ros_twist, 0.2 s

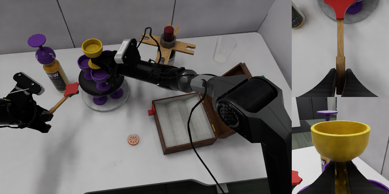R 460 99 194, 41 91 -1, 91 -41 0, 10. L 317 251 138, 34 -27 -90, -64 -76 -1, 11. Camera 17 1 694, 51 -5 -86, -10 -99 0

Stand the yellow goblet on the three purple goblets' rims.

right_twist: {linear: {x: 0.001, y: -0.003, z: -0.002}, angular: {x: -0.01, y: 0.01, z: 0.00}}
right_gripper: {position: 0.000}
left_twist: {linear: {x: 0.000, y: 0.000, z: 0.000}, angular: {x: 0.00, y: 0.00, z: 0.00}}
left_gripper: {position: 0.000}
